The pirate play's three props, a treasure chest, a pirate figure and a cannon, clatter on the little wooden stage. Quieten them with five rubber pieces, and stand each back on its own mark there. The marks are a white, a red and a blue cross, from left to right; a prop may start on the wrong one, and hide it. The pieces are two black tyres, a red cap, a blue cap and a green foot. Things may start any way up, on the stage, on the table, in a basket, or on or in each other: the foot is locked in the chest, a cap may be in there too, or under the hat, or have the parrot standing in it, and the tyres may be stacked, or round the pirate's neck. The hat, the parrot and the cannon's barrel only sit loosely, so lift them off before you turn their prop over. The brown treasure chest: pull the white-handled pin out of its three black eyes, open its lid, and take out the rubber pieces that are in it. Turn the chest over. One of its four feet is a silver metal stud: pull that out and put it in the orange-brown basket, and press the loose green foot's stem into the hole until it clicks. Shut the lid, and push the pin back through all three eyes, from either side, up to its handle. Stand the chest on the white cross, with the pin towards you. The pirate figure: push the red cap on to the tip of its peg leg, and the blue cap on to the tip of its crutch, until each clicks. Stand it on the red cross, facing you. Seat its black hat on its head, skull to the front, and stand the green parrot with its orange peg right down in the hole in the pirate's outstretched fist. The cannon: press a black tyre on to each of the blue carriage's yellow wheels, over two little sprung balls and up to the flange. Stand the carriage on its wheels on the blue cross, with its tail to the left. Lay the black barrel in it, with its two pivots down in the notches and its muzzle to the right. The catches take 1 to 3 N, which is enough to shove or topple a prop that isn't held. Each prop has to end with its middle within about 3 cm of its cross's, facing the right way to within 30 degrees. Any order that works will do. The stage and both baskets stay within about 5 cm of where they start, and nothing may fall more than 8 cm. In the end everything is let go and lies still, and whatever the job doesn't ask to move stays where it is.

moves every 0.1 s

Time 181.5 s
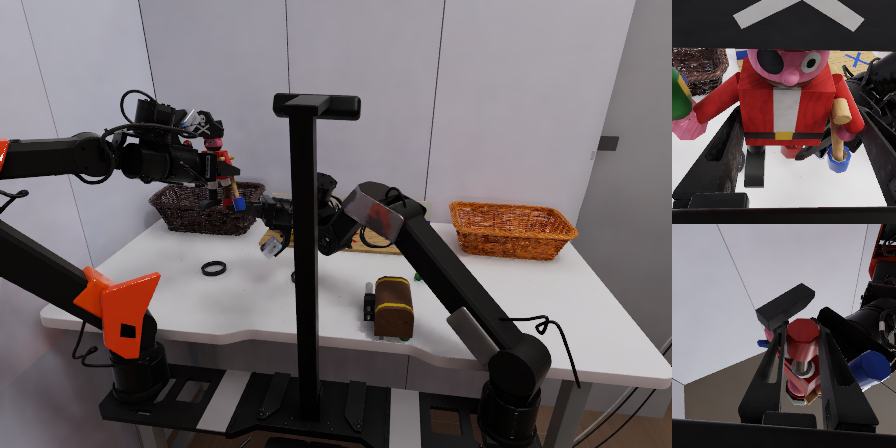C524 R441579455406478475529483406023 L441562456546534582589486456078

R501491501
R501494501
R500496500
R500497500
R501497501
R501497500
R500497501
R500497500
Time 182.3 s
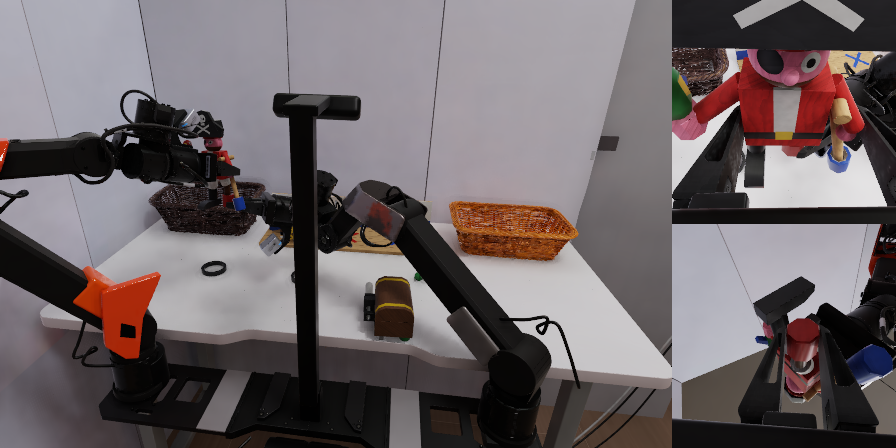C524 R441578455406478475529484406023 L441562456546534582589486456078

R500498500
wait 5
R500499500501500501514
R500499500501500501513
R500499500500500500511
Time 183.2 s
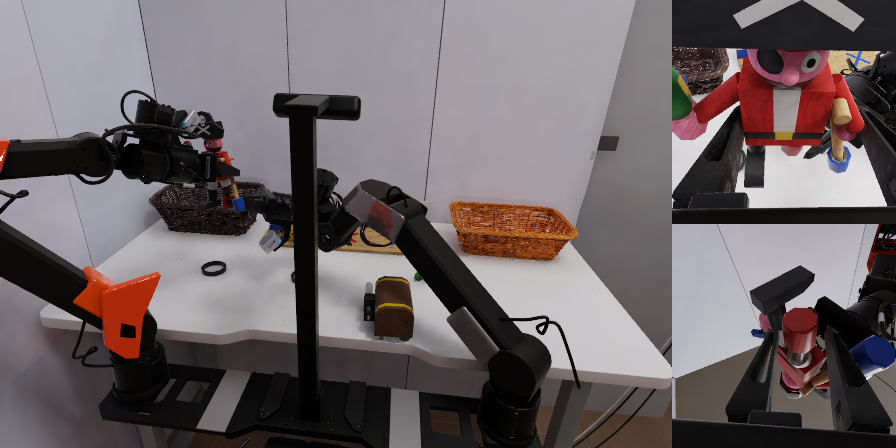C524 R441576455406476474529487405034 L441562456546534582589487456078

R499505500
R499505500
R500504500
R500503500
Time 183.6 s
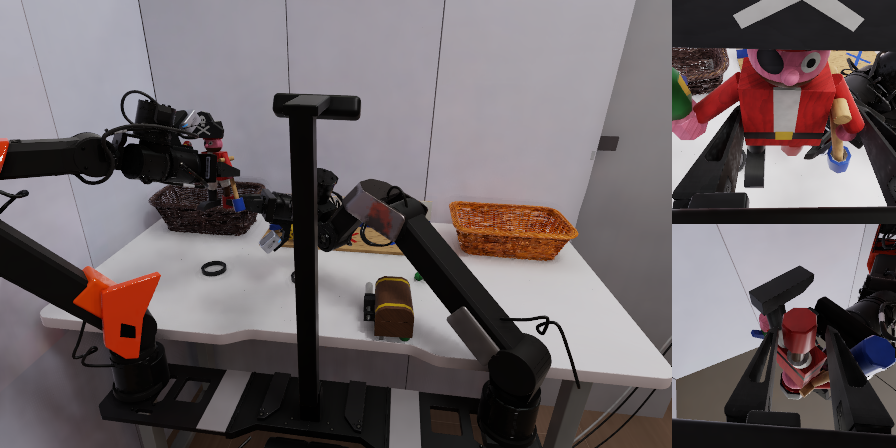C524 R441576454406477474529486405034 L441563456546534582589487456078

R500503501
hold
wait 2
R510504504
R520507508
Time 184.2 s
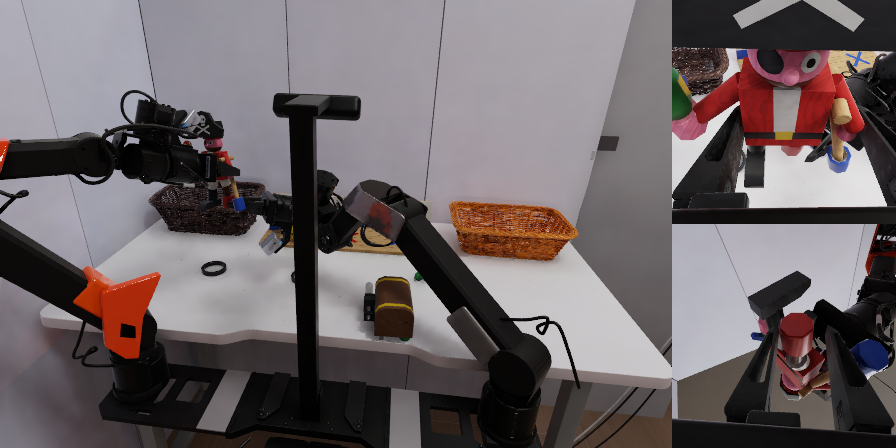C524 R442578454406477474530485406034 L441562456546534582589487456078

R529507511499500499500
R534504515
R532496519497504499500 L508503502499502500490
R529490523495506498500 L515506505497504501490
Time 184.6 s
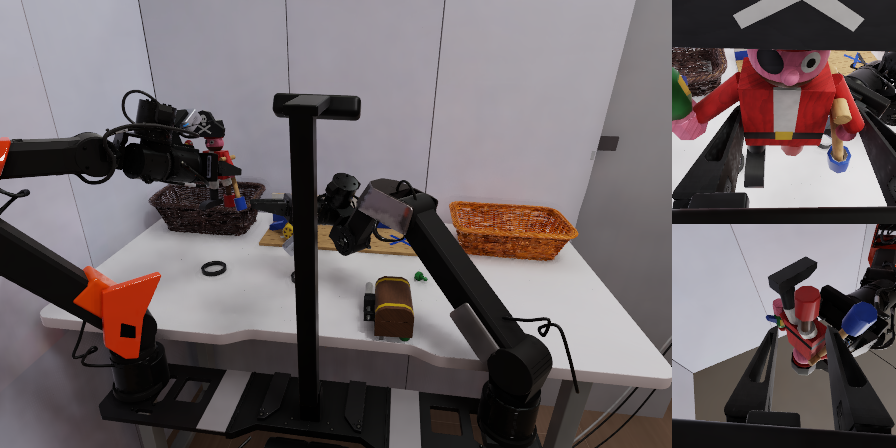C524 R454580460405478477527480406034 L443562456547534581588486455078

R527485524495507497500 L519510506496505502490
R527481524494508497500 L524513511495504502490
R527480523493509497500 L528515515494505503490
R528478523493509498500 L531518517493505504490
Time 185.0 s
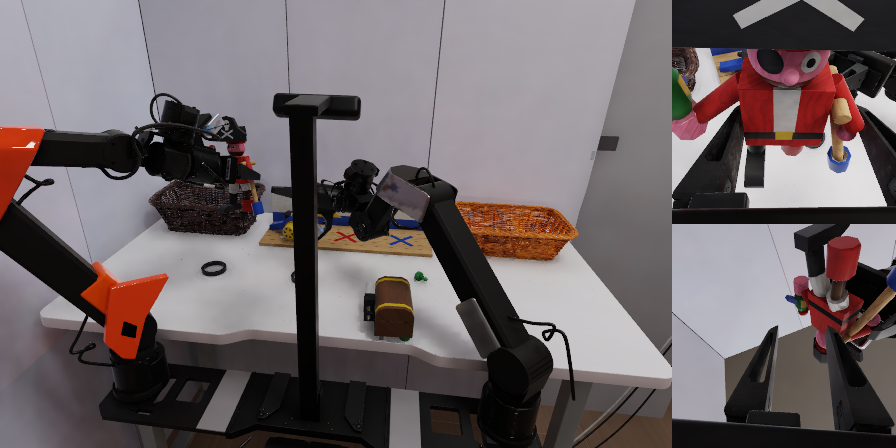C524 R464575470402481490516470406034 L452566460552540575585485449078

R519483514495506499500 L520514513495502503490
R520484513495507500500 L520513515497501503490
R525484515493508499500 L523513519497500503490
R530480517493509499500 L528517523496500504490
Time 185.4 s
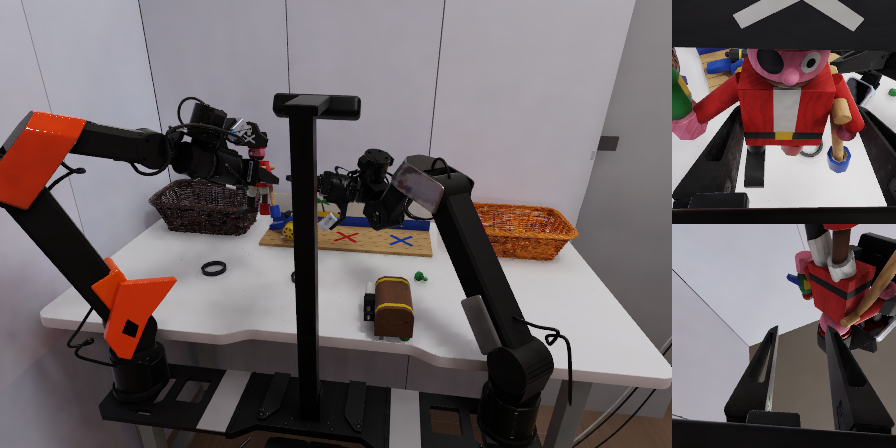C524 R472570476402482501506461408034 L461571466551545573585486449078

R523482513496507500500 L519515515497501504490
R523482509496507501500 L518514517498499503490
R527483509493509501500 L520512521499498503490
R532481510492510501500 L525515527499497504490
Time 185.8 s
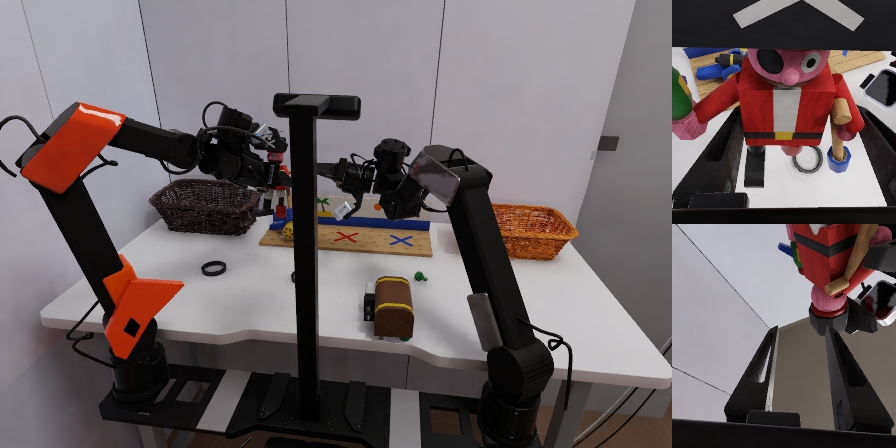C524 R482565480403482514496452412034 L469575474549548573586488450078

R524483507496507501500 L517515518499498504490
R523483505496507502500 L517514518500497503490
R527484506493508503500 L519512522502495503490
R532481506493510503500 L524513528502495503490
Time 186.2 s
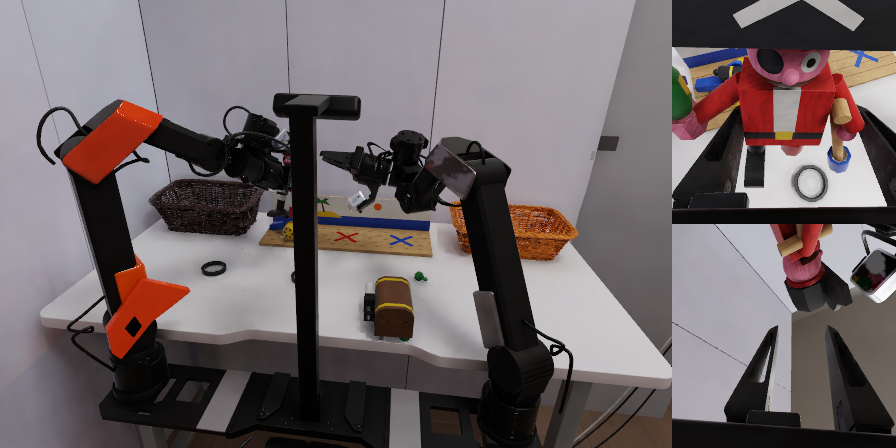C524 R491559483405482526488444418034 L476579482543548576589492455077

R523484504497507502500 L517513518500497503490
R522484501497506502500 L516513518501496502490
R526484502494508504500 L519510522503494501490
R531481502493510505500 L524512528504494502490
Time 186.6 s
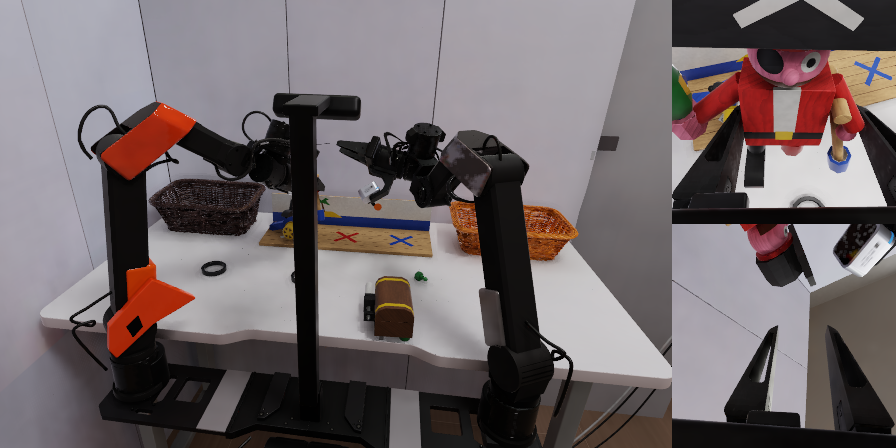C524 R501554485409480537483437424034 L483582490537546581592495461077

R522484501497507503500 L517513518502496502490
R521485499497507503500 L517514518502495502490
R525485500495508505500 L520511522504494501490
R531483499494510506500 L526512527505493500490
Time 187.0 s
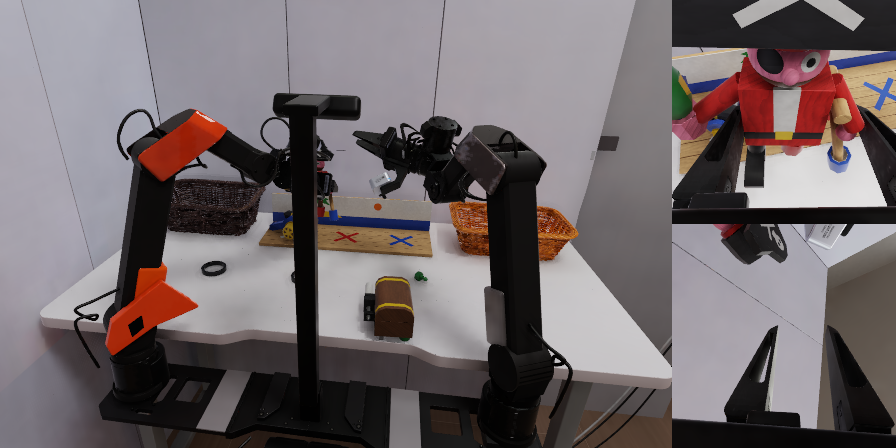C524 R510550486415478548478430431034 L490585499530542586595498468077

R521486498497506504500 L517513517503496501490
R515488496498504503500 L517516517503496500490
R516490498497505503500 L519514521505493499490
R520490498496507504500 L524516525506492498490
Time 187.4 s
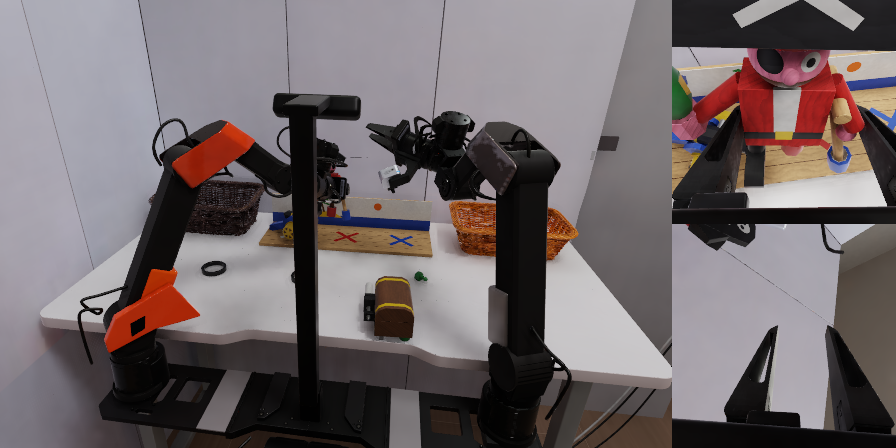C524 R517546486420477556477426437034 L497589507523536590597498476077

R513490497499504503500 L518516515503496499490
R506494497 L516520514502496499490
R502498499 L515518516504495498490
L516518517505495497490
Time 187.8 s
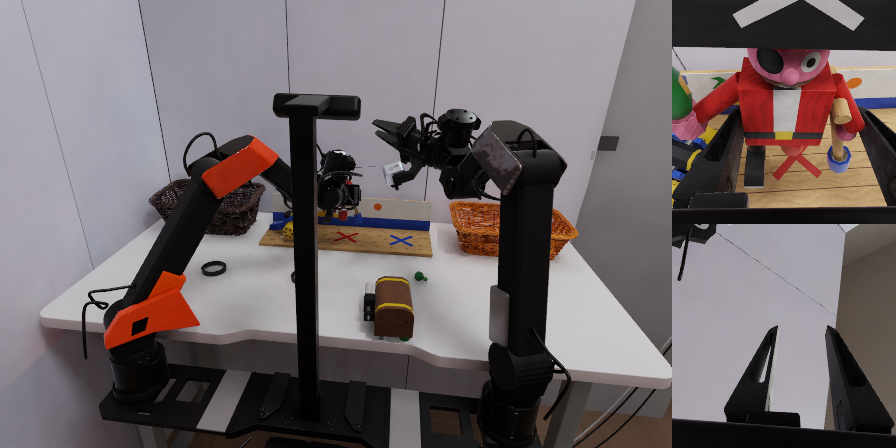C524 R519544485422476558477425438034 L503595513519530594598495482077

L513521513503497499490
L509515508501498499490
L505511504
L502509502501499499490
